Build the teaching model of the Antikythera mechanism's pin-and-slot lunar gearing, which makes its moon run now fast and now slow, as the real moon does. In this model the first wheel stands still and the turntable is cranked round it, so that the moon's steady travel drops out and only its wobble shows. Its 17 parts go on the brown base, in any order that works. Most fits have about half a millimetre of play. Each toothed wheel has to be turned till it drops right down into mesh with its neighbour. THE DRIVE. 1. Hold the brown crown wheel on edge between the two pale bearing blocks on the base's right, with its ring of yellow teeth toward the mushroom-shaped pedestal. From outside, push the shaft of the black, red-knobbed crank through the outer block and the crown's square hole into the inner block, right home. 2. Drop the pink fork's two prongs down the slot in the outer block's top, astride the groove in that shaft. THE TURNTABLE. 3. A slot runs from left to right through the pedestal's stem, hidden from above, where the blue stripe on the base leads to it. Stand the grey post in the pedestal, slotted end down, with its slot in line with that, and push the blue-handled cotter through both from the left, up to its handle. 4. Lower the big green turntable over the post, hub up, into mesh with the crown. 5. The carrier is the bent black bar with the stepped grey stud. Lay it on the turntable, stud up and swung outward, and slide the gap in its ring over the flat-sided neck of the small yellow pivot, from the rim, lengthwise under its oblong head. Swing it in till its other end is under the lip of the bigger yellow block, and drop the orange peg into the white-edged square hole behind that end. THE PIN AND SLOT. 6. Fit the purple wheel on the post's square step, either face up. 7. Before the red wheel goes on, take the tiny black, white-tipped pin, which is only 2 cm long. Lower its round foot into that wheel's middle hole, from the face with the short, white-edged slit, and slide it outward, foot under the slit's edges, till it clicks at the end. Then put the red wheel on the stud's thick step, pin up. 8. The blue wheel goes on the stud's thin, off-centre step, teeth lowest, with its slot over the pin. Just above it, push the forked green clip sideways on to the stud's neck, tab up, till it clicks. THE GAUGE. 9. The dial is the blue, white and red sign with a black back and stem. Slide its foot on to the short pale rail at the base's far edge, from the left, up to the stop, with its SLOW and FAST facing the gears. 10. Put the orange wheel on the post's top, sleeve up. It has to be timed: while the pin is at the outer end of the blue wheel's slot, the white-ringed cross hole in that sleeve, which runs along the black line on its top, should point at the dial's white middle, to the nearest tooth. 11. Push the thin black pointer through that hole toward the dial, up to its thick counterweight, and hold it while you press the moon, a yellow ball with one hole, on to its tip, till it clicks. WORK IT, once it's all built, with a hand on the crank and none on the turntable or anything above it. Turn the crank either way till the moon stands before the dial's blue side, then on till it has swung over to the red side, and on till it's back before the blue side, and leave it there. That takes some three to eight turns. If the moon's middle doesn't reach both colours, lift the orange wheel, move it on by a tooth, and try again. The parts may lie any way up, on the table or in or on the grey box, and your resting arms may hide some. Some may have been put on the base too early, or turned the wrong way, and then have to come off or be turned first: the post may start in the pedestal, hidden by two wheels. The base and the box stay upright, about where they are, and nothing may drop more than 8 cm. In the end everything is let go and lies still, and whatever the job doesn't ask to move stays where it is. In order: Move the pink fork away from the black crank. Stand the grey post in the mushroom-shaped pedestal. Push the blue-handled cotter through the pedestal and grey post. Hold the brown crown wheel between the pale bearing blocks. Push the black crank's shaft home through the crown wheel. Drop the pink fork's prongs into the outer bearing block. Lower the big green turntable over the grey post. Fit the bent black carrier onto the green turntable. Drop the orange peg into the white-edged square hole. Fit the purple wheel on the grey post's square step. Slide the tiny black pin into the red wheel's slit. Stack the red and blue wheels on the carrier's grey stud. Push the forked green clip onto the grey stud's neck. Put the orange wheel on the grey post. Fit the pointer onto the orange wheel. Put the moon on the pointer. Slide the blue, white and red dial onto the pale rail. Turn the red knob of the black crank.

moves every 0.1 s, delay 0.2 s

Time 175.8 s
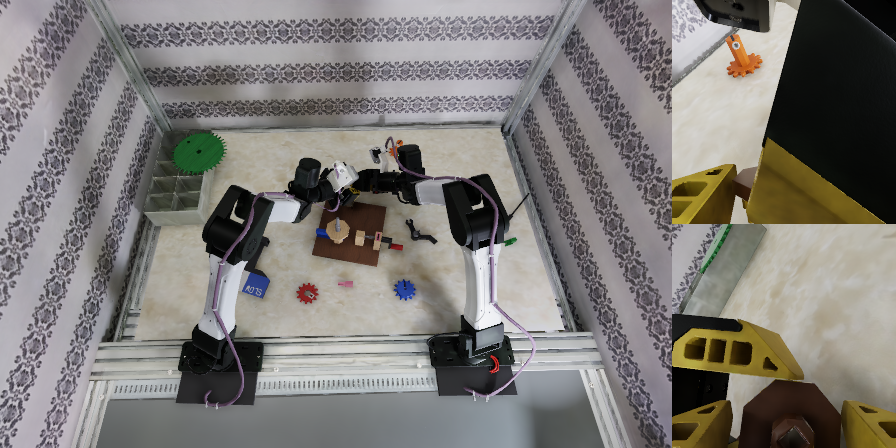C560 R507723411410534527544573552054 L511722410577538551545523414044

R513505495495501500500 L501499499504503502490
R518503494496501499500 L501499499502502502490
R519501492497501499500
R521500491497501499500
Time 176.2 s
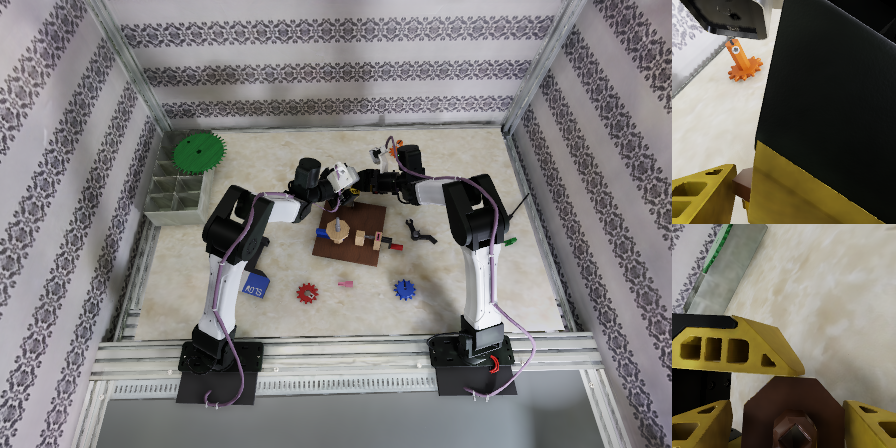C560 R507723410410534526543575550054 L511722410577538551543528414044

R520496492
R517493493 L500498501
R517491495 L500498501
R518490496 L500497501
